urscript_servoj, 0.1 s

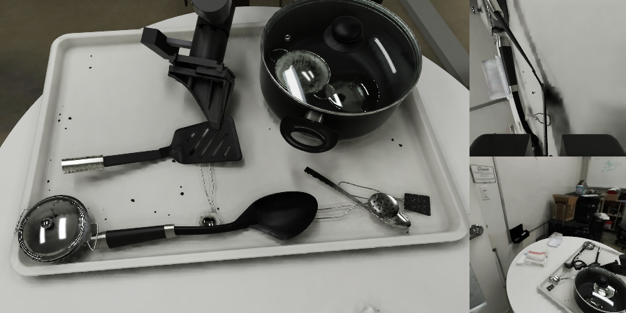R joints -4 164 81 56 9 102, 586 -30 41, 86 -23 -46, -41 23 -88, 2. Camera 901 0 539, -45 0 -89, 0 100 -1
servoj([-0.0772, 2.8686, 1.4120, 0.9728, 0.1618, 1.7723])
rq_move(247)

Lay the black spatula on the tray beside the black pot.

servoj([-0.1590, 2.7221, 1.2407, 1.0066, 0.0355, 1.7061])
rq_move(253)
